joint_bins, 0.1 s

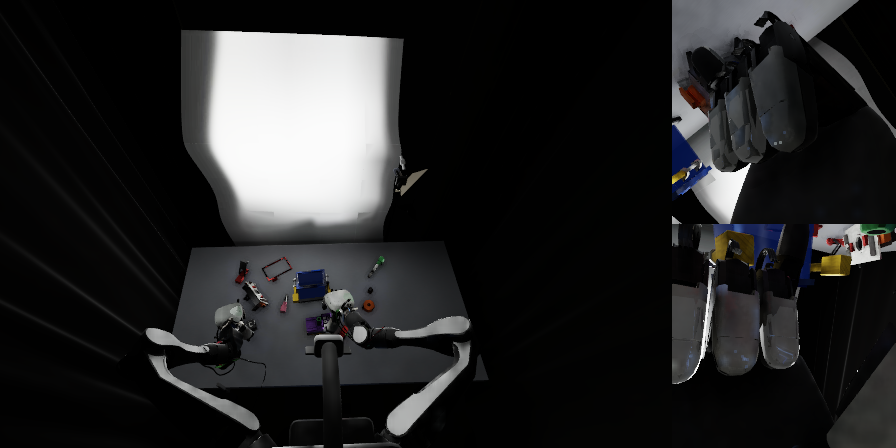R joints -40 -70 45 -115 -47 76, 383 -10 86, -7 66 -75, -99 -12 -1, 66, tips 28 121 76, 32 30 84, 25 75 10, 40 75 -2, 55 74 -17. L joints 65 -51 45 -74 -61 87, 373 297 40, 31 -62 -73, 89 45 0, 54, tips 33 -113 72, 34 -33 75, 16 -73 11, 30 -72 -4, 44 -72 -18. Camera -43 -9 1192, 62 -3 -79, -2 -100 3

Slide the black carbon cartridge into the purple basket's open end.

128 128 128 128 128 128 193 128 128 128 128 128 128 128 128 128 128 128 128 128 128 128 128 126 129 128 127 128 138 128 128 128 128 128 128 128 128 128 128 128 128 128 128 128
